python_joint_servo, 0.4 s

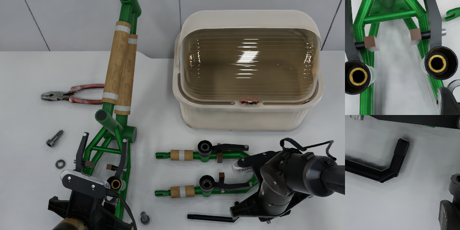R joints 33 108 -50 -7 35 22, 250 -156 49, 0 0 -100, 28 -96 0, 12. L joints -43 87 -13 -42 -29 22, 252 171 117, 69 -20 -70, -30 -95 -3, 23. Camera -13 -8 852, 54 6 -84, 3 -100 -5
right.servo_j([0.571, 1.891, -0.869, -0.124, 0.617, 0.384])
right.gripper.move(0.012)
left.servo_j([-0.743, 1.516, -0.234, -0.733, -0.509, 0.382])
left.gripper.move(0.023)

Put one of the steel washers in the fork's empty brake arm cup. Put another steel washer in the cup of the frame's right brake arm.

right.gripper.move(0.000)
left.servo_j([-0.753, 1.548, -0.224, -0.738, -0.532, 0.383])
left.gripper.move(0.000)
